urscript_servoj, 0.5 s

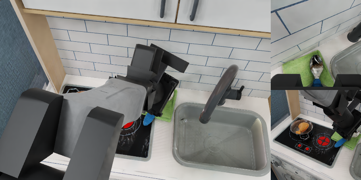R joints -11 114 68 -5 14 14, 446 -115 90, 56 -35 -75, -50 -87 3, 17. Camera 95 -108 679, 55 8 -83, 15 -99 0
servoj([-0.1876, 1.9824, 1.1816, -0.0804, 0.2366, 0.2393])
rq_move(195)

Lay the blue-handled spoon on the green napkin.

servoj([-0.1832, 1.9883, 1.1816, -0.0297, 0.2117, 0.2316])
rq_move(255)
